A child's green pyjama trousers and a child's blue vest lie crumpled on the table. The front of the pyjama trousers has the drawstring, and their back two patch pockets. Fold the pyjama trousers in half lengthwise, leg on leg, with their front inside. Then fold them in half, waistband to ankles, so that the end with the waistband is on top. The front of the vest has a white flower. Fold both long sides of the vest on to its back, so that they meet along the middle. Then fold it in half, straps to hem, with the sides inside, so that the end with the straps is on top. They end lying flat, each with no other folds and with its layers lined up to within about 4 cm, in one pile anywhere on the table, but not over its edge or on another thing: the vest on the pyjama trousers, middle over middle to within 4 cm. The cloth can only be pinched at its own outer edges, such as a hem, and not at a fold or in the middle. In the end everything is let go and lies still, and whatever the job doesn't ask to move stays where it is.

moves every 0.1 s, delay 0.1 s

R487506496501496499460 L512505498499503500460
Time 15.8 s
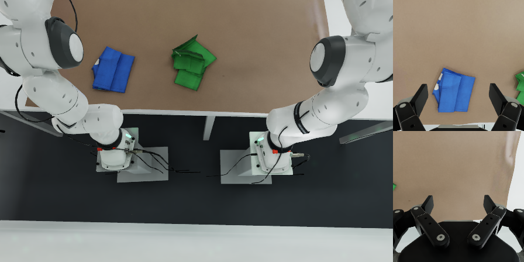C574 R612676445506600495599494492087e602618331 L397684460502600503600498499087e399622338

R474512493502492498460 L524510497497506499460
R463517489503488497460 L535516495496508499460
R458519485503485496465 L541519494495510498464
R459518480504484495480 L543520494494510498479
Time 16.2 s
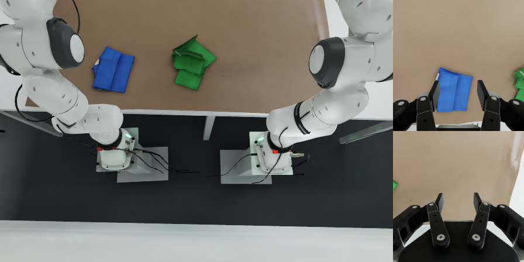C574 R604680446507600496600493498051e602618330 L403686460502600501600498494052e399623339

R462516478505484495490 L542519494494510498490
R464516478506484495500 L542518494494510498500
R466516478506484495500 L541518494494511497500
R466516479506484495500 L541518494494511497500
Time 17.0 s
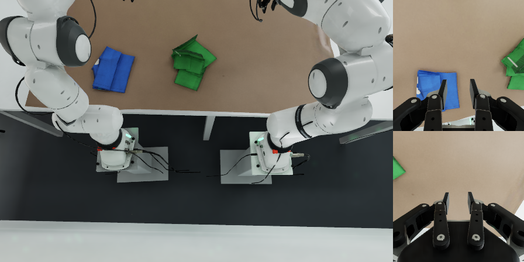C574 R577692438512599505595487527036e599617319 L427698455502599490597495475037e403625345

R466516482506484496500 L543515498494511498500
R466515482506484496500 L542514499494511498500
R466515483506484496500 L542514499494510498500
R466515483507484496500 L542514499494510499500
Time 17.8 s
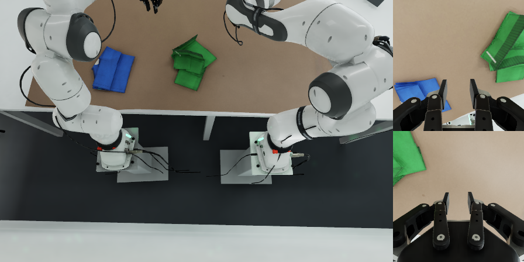C574 R552703431512598516584482552036e597617315 L450708451501598480590490458037e408629353

R466514485507484497500 L539515502494511501500
R465514485507484497500 L538515502495512502500
R464515486507484498500 L538515502495512502500
R464516487507483498500 L539516502495512503500
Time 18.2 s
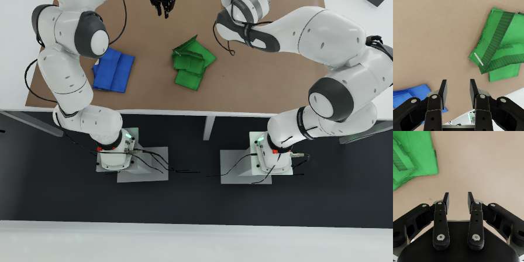C574 R538709426509597524574477564036e596617314 L464713449499596473585487449037e412634361

R463517489506483498500 L539516502495511503500
R462519490506483498500 L539516503495511502500
R460520491505484499500 L539516503495511502500
R459521492505484499500 L539516504495511502500
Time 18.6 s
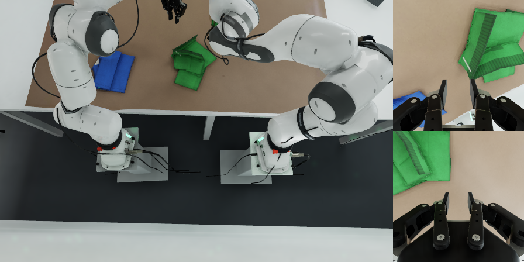C574 R526714422506595530563473573036e595617314 L476719447494595469579486441037e418640367

R458521492505484499500 L539516504495512503500
R457522492505484500500 L540516504496512503500
R457522492505484500500 L541517504496511503500
R460527493505485500500 L538522503496510502500
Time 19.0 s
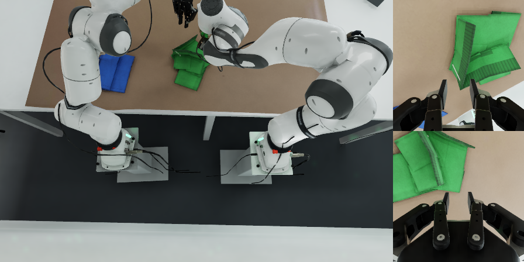C574 R514719418501594535550469581036e593617317 L487724445488593465573484434037e426649374

R464529495504487500500 L532525503497509502500
R474525498503492501500 L522521504498507501500
R483525501502496501500 L512521503499504501500
R490524505 L504519503
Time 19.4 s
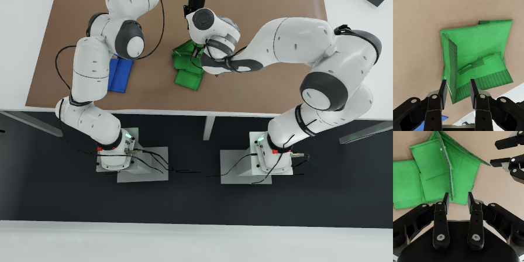C574 R505727416496592538540467586036e590618323 L497731444484591463568483429037e433659378

R493523506 L499518502
R494521505 L499517502
R495516505 L499514502
R496513506 L497513501
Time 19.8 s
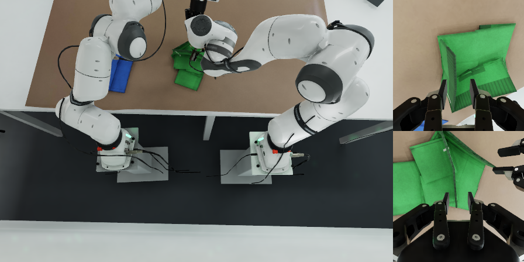C574 R503733417496592538539466586036e588619328 L498736444483591462568482429037e434662379

R497510507 L496512501
R497509508 L496512501
R498510508 L495511501
R498510508 L495510500
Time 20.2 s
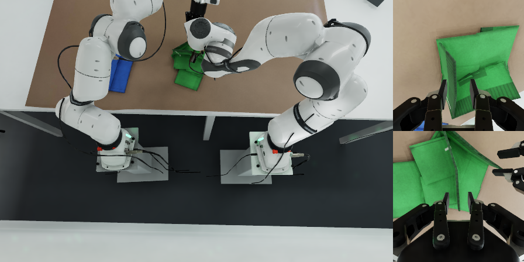C574 R503737417496592538538466586036e587620330 L498740443483591462568482429037e434662379

R497510508 L495509501
R497507508 L495506501
R497504507 L495503501
R497502507 L496501501
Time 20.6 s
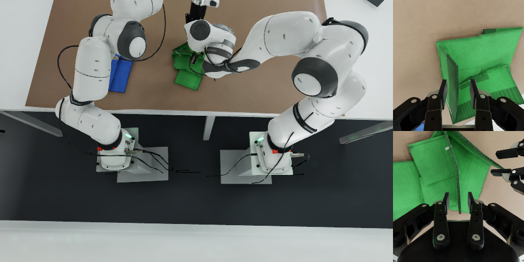C574 R503739417496592538538466586036e586620332 L498742443483591461568482429037e434662379

R497500508 L496499502
R498500508 L496499502
R498500508 L496499502
R498500506 L496499501
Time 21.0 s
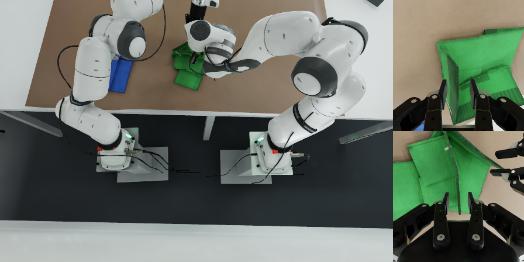C574 R503739418496592539539466586036e586620333 L498743443483591462568482428037e434662379

R497501504 L497498499
R497501501 L497497498
R498501499 L498497498
R499500498 L499498499
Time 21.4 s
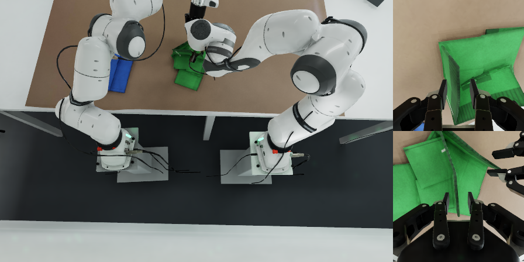C574 R502739419495592539539466585036e586621334 L497743444483591463567483428037e433661379

hold
hold
hold
hold
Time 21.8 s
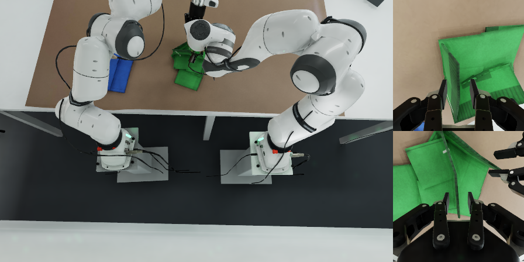C574 R502740419495592539539466585036e586621334 L496742443483591463567483428037e433660378

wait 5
R501500500 L501502501
R501502500 L501502501
R501502500500499500464 L501502501499501500463
R501502500500499500464 L501502501499501500463
R501502499500499500464 L501502501499500500463
R501502499500499500480 L501502501500500500478
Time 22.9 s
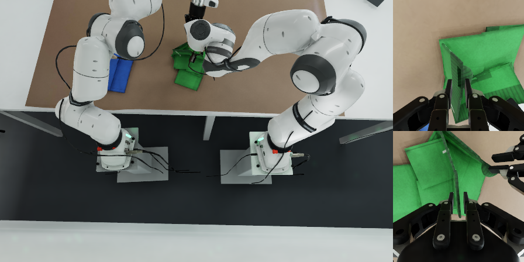C574 R502740419495592539539466585016e586621334 L496742443483591463566483427014e433660378

R501502499500499500488 L501501501500500500493
R501502499500499500488
R501502499500499500488
R501502499
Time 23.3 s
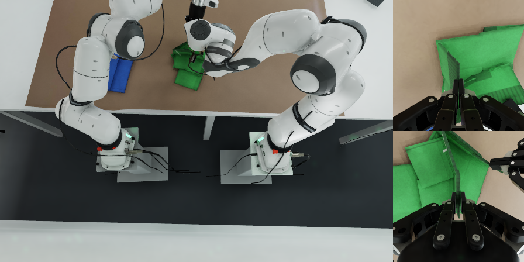C574 R502740419495592539539466585012e586621334 L496742443483591463566483427004e433660378

hold
hold
hold
hold
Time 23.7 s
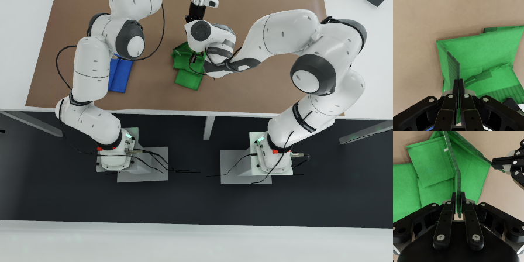C574 R502740419495592539539466586012e586621334 L497742444483591463566483427004e433660379

hold
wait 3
L500501499499500500522
L500501499500500500522
L500501500500500500522
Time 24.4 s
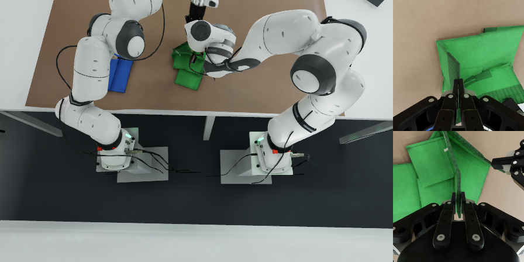C574 R502740419495592539539466586012e586621334 L496743443483591463566483427009e433660379

L501499500500500500512
L501497501
L501495501
L501496500
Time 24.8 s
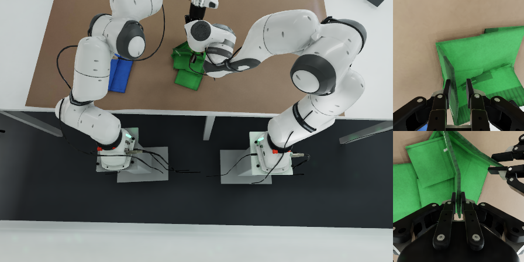C574 R502740419495592539538466586012e586621334 L497744443483591462566483427026e433661379

L500497500
L499498499
L499499499
L499499498
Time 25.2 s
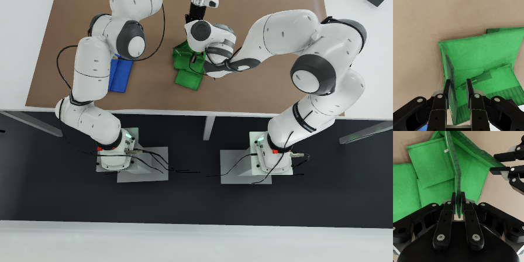C574 R502740419495592539538466586012e586621334 L497743444483591463566483427026e433661379

L499501499
L499503499
L499505499
L499508499
L499508499500500500474
L499508499500500500474
L499507500500500500475
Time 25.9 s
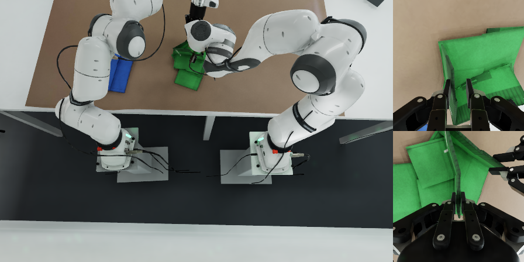C574 R502740419495592539538466586012e586621334 L497743443483591462566483427019e434661379

L499506500500500500488
L499506500501500500488
L499505500501500500488
L499504501
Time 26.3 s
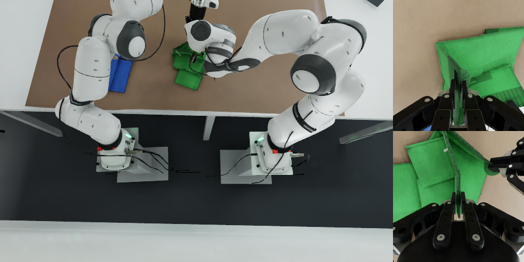C574 R502740419495592539538466586012e586621334 L497744443483591462566482427012e434661379

L498502501
L498500501
L498499501
L498498500
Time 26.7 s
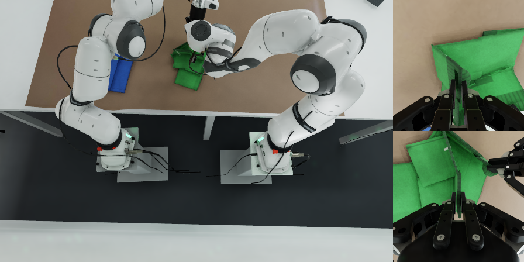C574 R502740419495592539538466586012e586621334 L497746443483591463566483427012e434661379

L498498500
L498498499
L498498499
L499498499
L499498499
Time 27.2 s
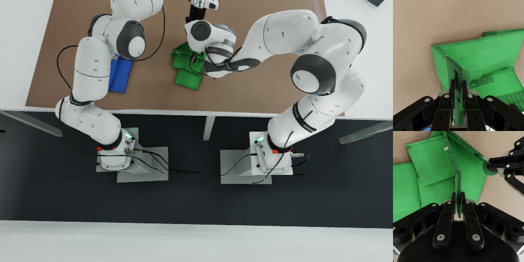C574 R502740419495592539538466586012e586621334 L497746444483591463566483427012e433661379

L499498499
hold
hold
hold
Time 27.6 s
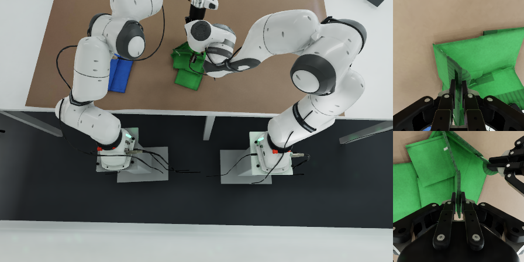C574 R502740419495592539538466586012e586621334 L497745443482591463566483427012e433661379

hold
hold
R505483490499499500490 L498479497500492500490
R511466481498498501490 L494459493500483500490
R517452471497497501490 L492442487500476500490
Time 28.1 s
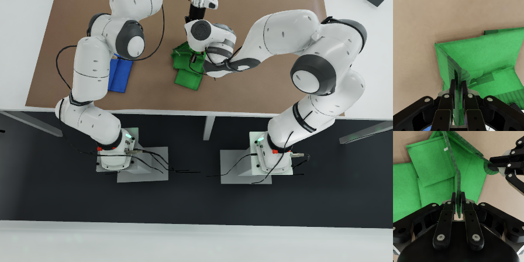C574 R502740419495592539538466586012e586621334 L496745443482591463567484427012e433660379

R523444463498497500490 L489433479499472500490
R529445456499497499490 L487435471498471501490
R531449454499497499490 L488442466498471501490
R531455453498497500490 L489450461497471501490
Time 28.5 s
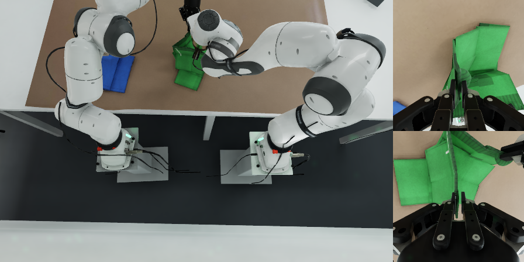C574 R505724411491593535534470589012e592618317 L494725441494592462584485448012e426649373

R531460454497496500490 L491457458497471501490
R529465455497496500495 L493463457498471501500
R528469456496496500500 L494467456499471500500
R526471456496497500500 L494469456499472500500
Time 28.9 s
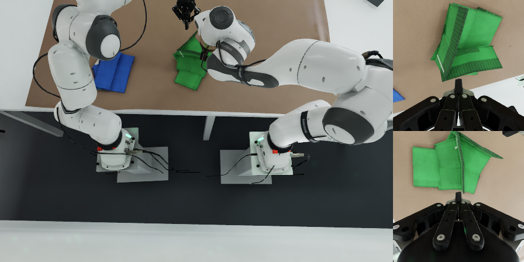C574 R512711400489593534530470591000e602618301 L491712431503592461595486474000e420636362

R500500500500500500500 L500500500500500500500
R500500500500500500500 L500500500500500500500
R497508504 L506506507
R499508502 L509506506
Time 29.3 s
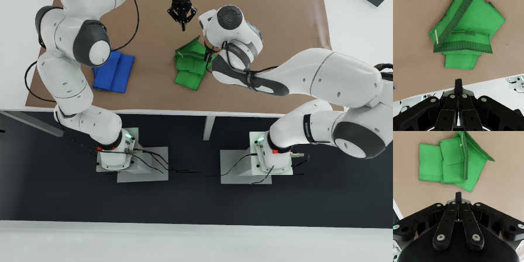C574 R514706396488593534528470591000e608620294 L488707425506593463598487483000e416630353

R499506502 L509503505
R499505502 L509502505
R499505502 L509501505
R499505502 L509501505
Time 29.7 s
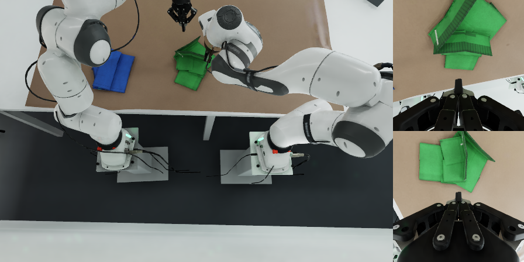C574 R514706396488593534528470591000e607620295 L488708426506592462598487483000e416631354

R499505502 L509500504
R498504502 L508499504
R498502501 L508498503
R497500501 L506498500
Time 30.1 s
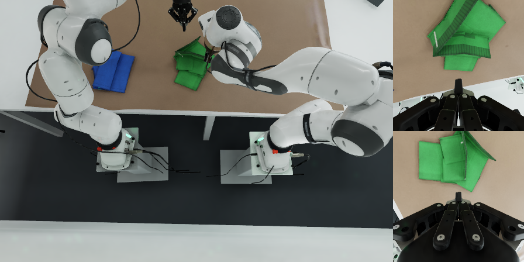C574 R515708396489594533528471591000e607619295 L489709427507592462598486483000e416631355

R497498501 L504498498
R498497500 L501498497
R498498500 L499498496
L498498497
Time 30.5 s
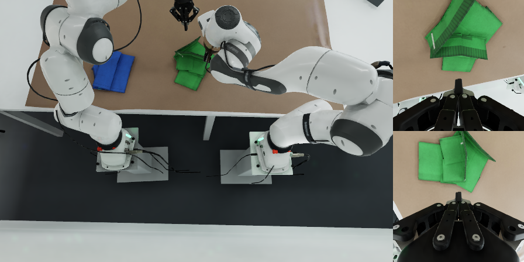C574 R514707397489594534528471591000e606619296 L490709427507592462598486483000e417632357

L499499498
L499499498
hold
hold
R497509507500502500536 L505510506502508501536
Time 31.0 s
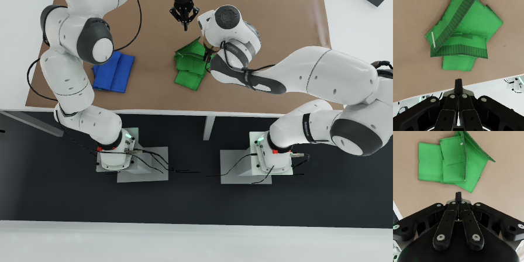C574 R514707397489594533528471591000e606619296 L490708427507592461598486484000e417632357

R493518515501503500536 L511521514505516502536
R489526522501504499536 L515531521507523503536
R487531526502505499524 L520538528508527503524
R485532529502506498511 L522541532509528502512
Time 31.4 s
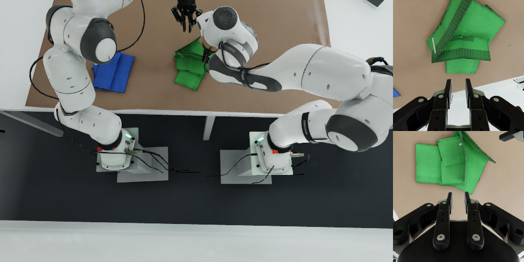C574 R513712400489594534530471591031e602618299 L492712428500593464595489471030e420635359

R484531529502506498500 L522541535509529501500
R484530529502506499500 L521540535510529500500
R484530529503506499500 L520539535510529499500
R486533527503505499500 L518540531509527499500
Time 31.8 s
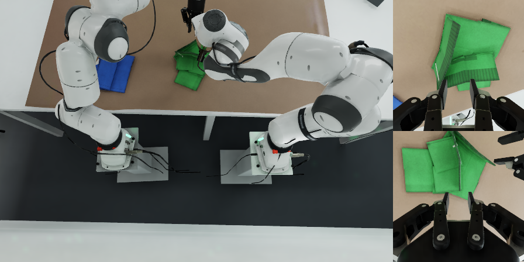C574 R509721408493593535534469589036e595617310 L498725435489596473584494446036e427642366

R487535524502504499500 L514539527508524499500
R490527517502503500500 L510530521506517499500
R492525513 L505527515504512499500
R494522509 L501524511503508499500
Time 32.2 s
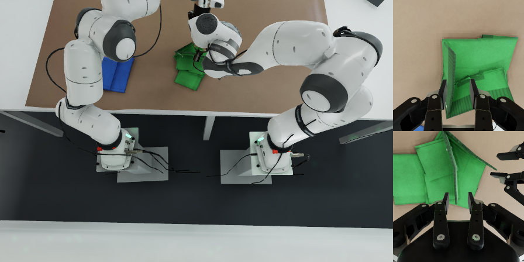C574 R506731414495593536537468587036e589618322 L503736440486597481572497431036e430647369

R496520506 L499523509503506499500
R497519505 L498522508503506500500
R497514504 L496518506503506500500
R498512503 L495516505503505500500
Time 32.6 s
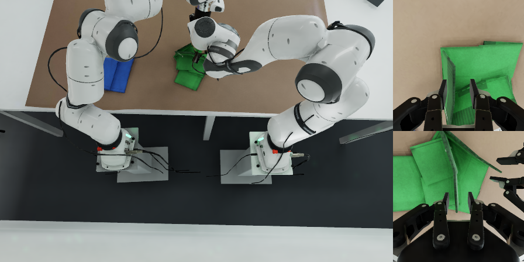C574 R506737416495593536538468587036e588619328 L504741441486597481570497429036e431649370

R498510503 L495514505503505500500
R498510503 L494514505503505500500
R498510502 L494514505503504500500
R498511502 L494515505503504500500
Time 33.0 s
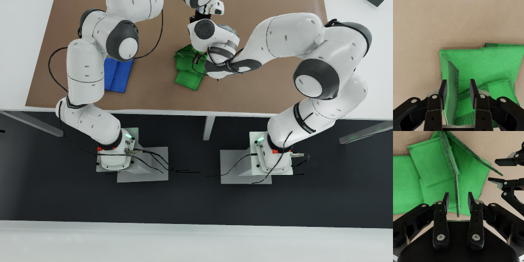C574 R506740417495593536538468587036e587620331 L504744441486597482570497429036e431649371

R498510502 L494514506503504500500
R498507502 L493511506503504500500
R498504502 L493508507503504500500
R498502502 L493506507503504500500
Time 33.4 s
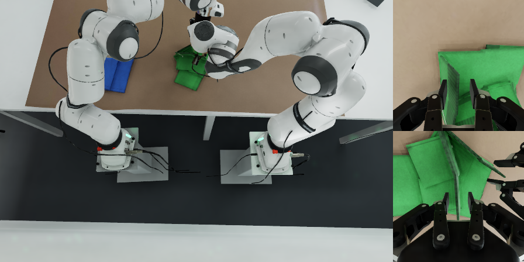C574 R505742417495593536538468587036e587620333 L504747441486597482570497428036e432650371

R498501501 L493505507503504500500
L493505507503504500500
L494504505502503500500
L495502503
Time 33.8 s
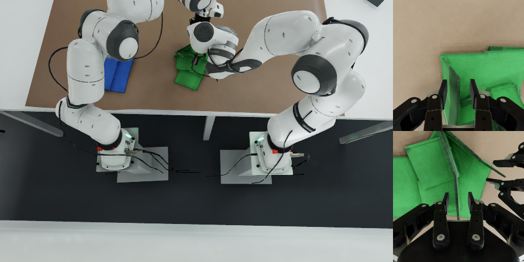C574 R505742418495592538538467586036e586621334 L503748442485598484568498427036e431650371

L497499501
L498498499
L499497499
L499497498
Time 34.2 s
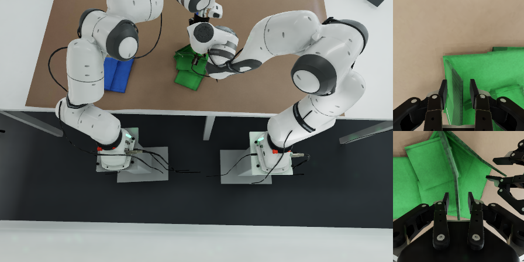C574 R505743418495592538538467586036e586621334 L503749443485598484567498426036e431650371

L499497498
L499497498
L500498498
hold
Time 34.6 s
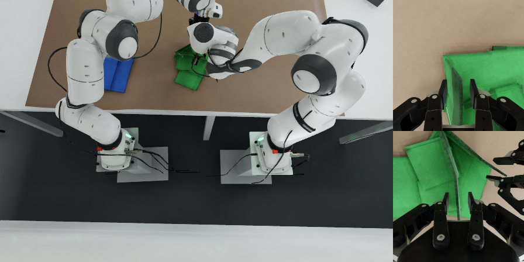C574 R505743418495592538538467586036e586621334 L502748443485598485567499426036e431649371

hold
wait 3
R501499499 L498499499
R501498498 L495498498501500501500
R501497498 L493497497
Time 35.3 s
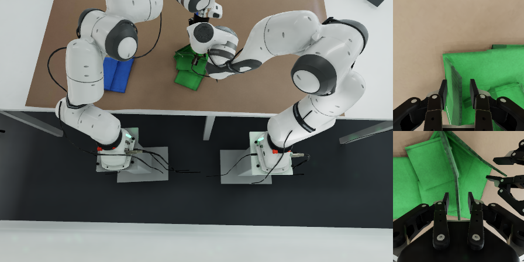C574 R505743417495592538538467586036e586621334 L502748442485598485567499426036e431649371

R502497498501500500500 L492497498
R502497498501500500463 L494497499501500501463
R502497498501500500463 L495498500501500500463
R503497499501500500464 L497499500501500500464
